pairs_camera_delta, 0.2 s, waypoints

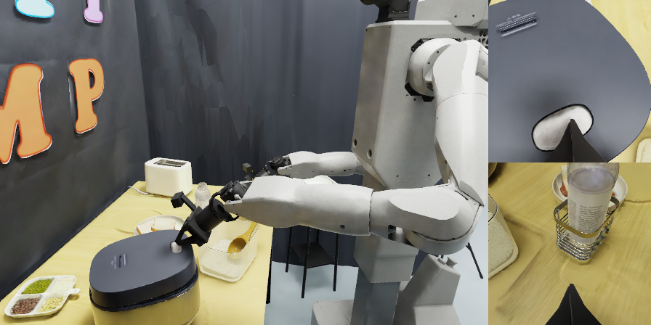R -16 139 1334, -79 59 -15, -40 -32 86, 0. L -174 213 866, -74 61 30, 10 -33 94, 0. Base. Head 0 56. Camera 725, 0 -94 -34

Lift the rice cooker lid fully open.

R: position x=+0 y=+0 z=+0 rotation rx=+0.0 ry=+0.0 rz=+0.0 | L: position x=+10 y=-34 z=-8 rotation rx=+0.5 ry=-0.5 rz=+2.1 | base forward=+0 left=+0 turn_left=+0.0
